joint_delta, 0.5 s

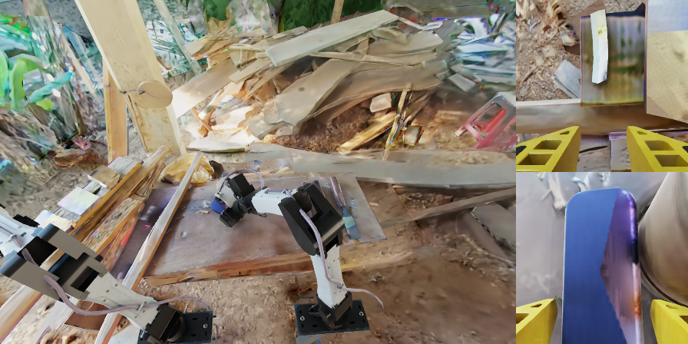R joints 35 115 70 -12 -12 -16, 370 72 24, 31 47 -82, 82 -58 -2, 64. L joints 62 114 113 -69 0 0, 211 634 191, 16 31 -94, 89 -46 0, 32. Camera -117 -11 826, 65 -4 -76, -7 -100 -1

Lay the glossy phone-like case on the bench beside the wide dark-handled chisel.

R506482493506504501448
